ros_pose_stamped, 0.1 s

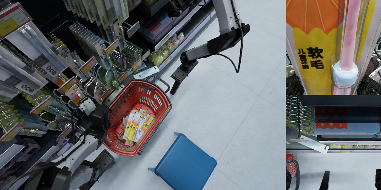R 190 -443 729, 48 0 -88, 0 -100 0, 94. L 255 198 546, 97 -2 -26, -5 -99 -12, 57. Camera -117 162 1239, 24 -27 -93, -75 -66 0
right_pose: {position: {x: 0.1905, y: -0.4434, z: 0.7292}, orientation: {x: 0.968, y: 0.001, z: 0.250, w: 0.000}}
right_gripper: {position: 0.0940}
left_pose: {position: {x: 0.2554, y: 0.1975, z: 0.5465}, orientation: {x: -0.792, y: 0.056, z: -0.607, w: 0.031}}
left_gripper: {position: 0.0569}

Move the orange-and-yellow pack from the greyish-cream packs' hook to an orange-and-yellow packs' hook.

right_pose: {position: {x: 0.1904, y: -0.4433, z: 0.7293}, orientation: {x: 0.968, y: 0.001, z: 0.250, w: 0.000}}
left_pose: {position: {x: 0.2661, y: 0.1882, z: 0.5694}, orientation: {x: -0.782, y: 0.030, z: -0.622, w: 0.014}}
left_gripper: {position: 0.0165}
